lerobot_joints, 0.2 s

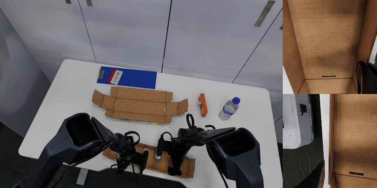R joints 30 133 -62 20 29 -75, 249 -108 47, -19 10 -98, 98 -1 -19, 100. L joints -48 133 -56 20 24 27, 214 102 36, 0 13 -99, -100 4 1, 2. Camera 17 -16 958, 51 10 -85, 19 -98 0
{"right_j1.pos": 30.3, "right_j2.pos": 132.8, "right_j3.pos": -61.8, "right_j4.pos": 19.6, "right_j5.pos": 28.9, "right_j6.pos": -75.4, "right_grip.pos": 100, "left_j1.pos": -47.7, "left_j2.pos": 132.5, "left_j3.pos": -55.9, "left_j4.pos": 19.9, "left_j5.pos": 24.1, "left_j6.pos": 26.8, "left_grip.pos": 2}

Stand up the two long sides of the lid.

{"right_j1.pos": 31.0, "right_j2.pos": 132.8, "right_j3.pos": -61.0, "right_j4.pos": 19.6, "right_j5.pos": 29.9, "right_j6.pos": -75.6, "right_grip.pos": 100, "left_j1.pos": -47.2, "left_j2.pos": 132.4, "left_j3.pos": -55.8, "left_j4.pos": 19.4, "left_j5.pos": 23.2, "left_j6.pos": 25.3, "left_grip.pos": 0}
